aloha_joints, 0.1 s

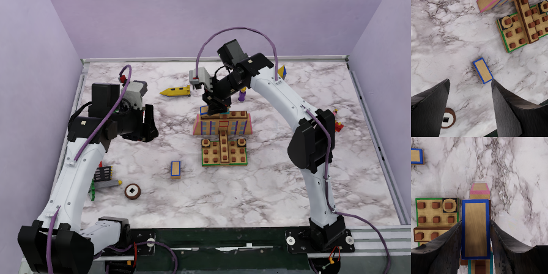R joints 32 128 126 -62 -37 -51, 393 31 159, -1 69 -72, 100 2 0, 31. L joints -8 66 65 -47 21 2, 279 210 209, 57 -44 -70, -37 -89 26, 49. Camera -166 52 944, 50 -1 -87, -1 -100 0
[-0.139, 1.149, 1.135, -0.825, 0.371, 0.028, 0.57, 0.555, 2.237, 2.206, -1.083, -0.642, -0.893, 0.36]

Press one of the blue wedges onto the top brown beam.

[-0.139, 1.149, 1.135, -0.825, 0.371, 0.028, 0.58, 0.550, 2.242, 2.209, -1.078, -0.631, -0.890, 0.00]
